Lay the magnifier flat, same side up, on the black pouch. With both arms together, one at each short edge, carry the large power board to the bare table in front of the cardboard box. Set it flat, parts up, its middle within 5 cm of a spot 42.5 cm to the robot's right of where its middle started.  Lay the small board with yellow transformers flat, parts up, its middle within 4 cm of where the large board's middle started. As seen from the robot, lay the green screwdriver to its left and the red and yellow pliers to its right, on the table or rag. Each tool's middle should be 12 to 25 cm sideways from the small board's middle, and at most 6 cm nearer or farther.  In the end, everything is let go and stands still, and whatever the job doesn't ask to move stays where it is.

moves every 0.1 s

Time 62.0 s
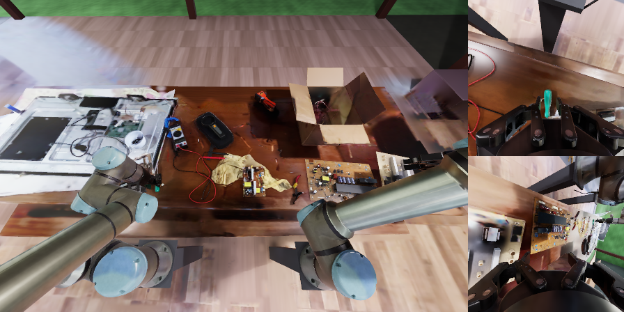C561 R685659328430570517429430497087 L405681312499600504403500475038

L500515502495500499500
L500515501
L500515501
L500512500
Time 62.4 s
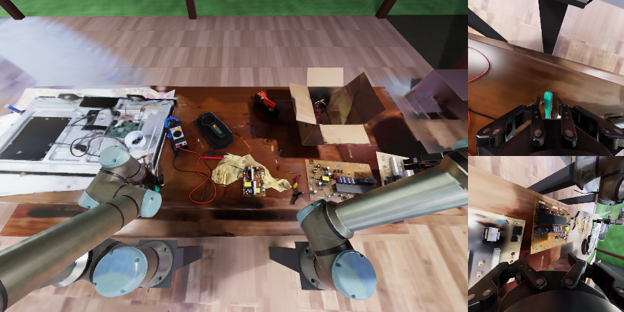C561 R685659328430570517429430497087 L405686312500600500403500475038

L500510500
L500506499
L500504499
L500502499500500500463
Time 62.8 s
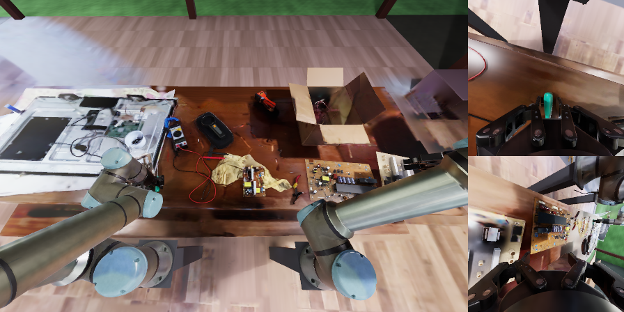C561 R685659328430570517429430497087 L405688312500600500403500475038

L500501500500500500463
L500501500500500500464
L499498498499500500480
L500499500500500500480
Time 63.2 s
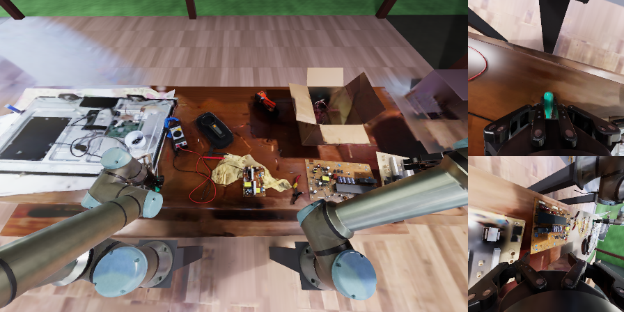C561 R685659328430570517429430497087 L405688312500600501403500475021

L500500500500500500480
L500500500
hold
hold
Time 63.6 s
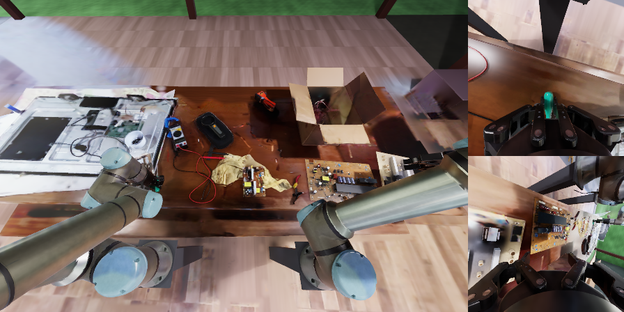C561 R685659328430570517429430497087 L405688312500600501403500475021

L502499498497500500490
L503497497494500499490
L507495497494500499490
L509496497496500499490
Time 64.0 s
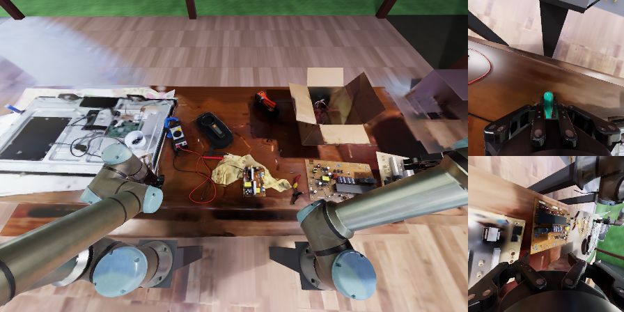C561 R685659328430570517429430497087 L406687311501600495403500475021

L509497498498500499490
L508490499500500499490
L507483499502500500490
L506476500505500501490
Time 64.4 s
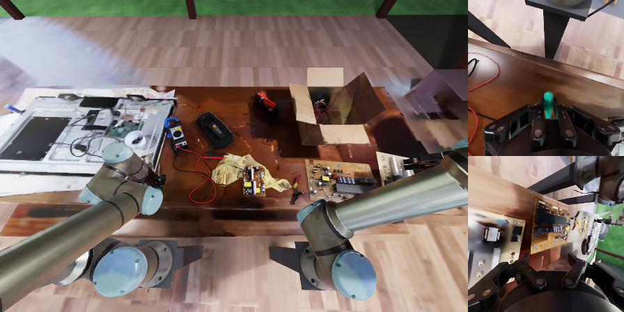C561 R685659328430570517429430497087 L409683310501600495403500475021

L502474501506500502490
L500482501504500501490
L500492500
hold
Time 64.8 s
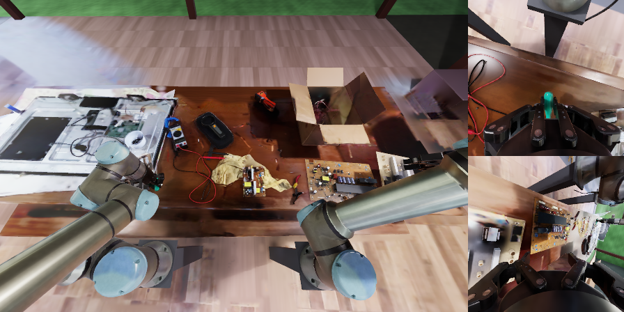C561 R685659328430570517429430497087 L409677311500600499403500475021

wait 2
L505500503
L518501508500502500490
L537501514501504500490
L558502518501506500490
L576503517500507500490
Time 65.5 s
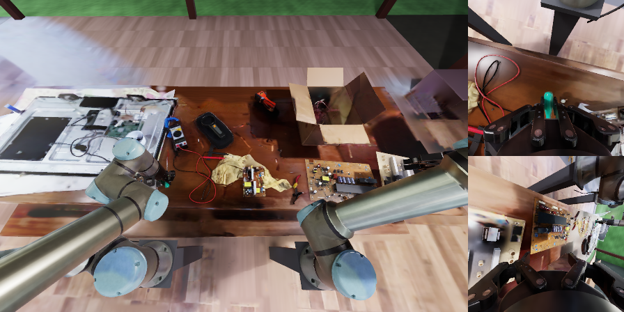C561 R685659328430570517429430497087 L424678315500600500402500480021

L590505512500509500490
L599507502500510500490
L603508492500510500490
L600509482500509500490
